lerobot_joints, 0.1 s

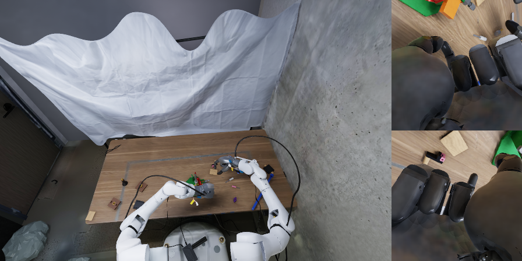R joints -35 -55 -22 -88 -11 19 40, 556 -196 133, -18 29 -94, -97 -19 13, 36, tips -71 -143 220, -71 -190 221, -31 -144 124, -10 -148 121, 4 -150 111. L joints 23 23 48 -112 79 -55 -34, 411 -101 110, 50 6 -87, 18 -98 4, 0, tips -41 157 217, -42 162 217, -23 143 133, -4 147 129, 11 154 117. Camera -90 -40 1311, 67 -1 -75, -6 -100 -3
{"right_j1.pos": -35.0, "right_j2.pos": -54.5, "right_j3.pos": -22.4, "right_j4.pos": -88.2, "right_j5.pos": -10.7, "right_j6.pos": 18.6, "right_j7.pos": 40.0, "right_grip.pos": 38, "right_thumb_x.pos": -71.0, "right_thumb_y.pos": -143.1, "right_thumb_z.pos": 220.1, "right_index_x.pos": -71.0, "right_index_y.pos": -189.6, "right_index_z.pos": 221.5, "right_middle_x.pos": -31.4, "right_middle_y.pos": -144.0, "right_middle_z.pos": 124.2, "right_ring_x.pos": -9.9, "right_ring_y.pos": -148.1, "right_ring_z.pos": 121.4, "right_little_x.pos": 4.3, "right_little_y.pos": -149.6, "right_little_z.pos": 110.7, "left_j1.pos": 23.3, "left_j2.pos": 23.4, "left_j3.pos": 48.0, "left_j4.pos": -112.4, "left_j5.pos": 79.1, "left_j6.pos": -55.0, "left_j7.pos": -34.0, "left_grip.pos": 0, "left_thumb_x.pos": -41.4, "left_thumb_y.pos": 156.6, "left_thumb_z.pos": 217.0, "left_index_x.pos": -42.2, "left_index_y.pos": 162.3, "left_index_z.pos": 217.4, "left_middle_x.pos": -22.8, "left_middle_y.pos": 143.3, "left_middle_z.pos": 133.1, "left_ring_x.pos": -3.5, "left_ring_y.pos": 147.1, "left_ring_z.pos": 129.3, "left_little_x.pos": 10.6, "left_little_y.pos": 154.4, "left_little_z.pos": 117.5}

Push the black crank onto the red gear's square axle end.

{"right_j1.pos": -29.4, "right_j2.pos": -50.4, "right_j3.pos": -26.6, "right_j4.pos": -81.1, "right_j5.pos": -17.3, "right_j6.pos": 21.4, "right_j7.pos": 37.5, "right_grip.pos": 37, "right_thumb_x.pos": -71.0, "right_thumb_y.pos": -143.1, "right_thumb_z.pos": 220.1, "right_index_x.pos": -71.0, "right_index_y.pos": -189.6, "right_index_z.pos": 221.5, "right_middle_x.pos": -31.4, "right_middle_y.pos": -144.0, "right_middle_z.pos": 124.1, "right_ring_x.pos": -9.9, "right_ring_y.pos": -148.0, "right_ring_z.pos": 121.6, "right_little_x.pos": 4.2, "right_little_y.pos": -149.7, "right_little_z.pos": 110.6, "left_j1.pos": 23.5, "left_j2.pos": 23.4, "left_j3.pos": 47.9, "left_j4.pos": -112.6, "left_j5.pos": 78.6, "left_j6.pos": -55.1, "left_j7.pos": -33.8, "left_grip.pos": 0, "left_thumb_x.pos": -41.4, "left_thumb_y.pos": 156.6, "left_thumb_z.pos": 217.0, "left_index_x.pos": -42.2, "left_index_y.pos": 162.3, "left_index_z.pos": 217.4, "left_middle_x.pos": -22.8, "left_middle_y.pos": 143.3, "left_middle_z.pos": 133.0, "left_ring_x.pos": -3.5, "left_ring_y.pos": 147.1, "left_ring_z.pos": 129.3, "left_little_x.pos": 10.5, "left_little_y.pos": 154.5, "left_little_z.pos": 117.4}
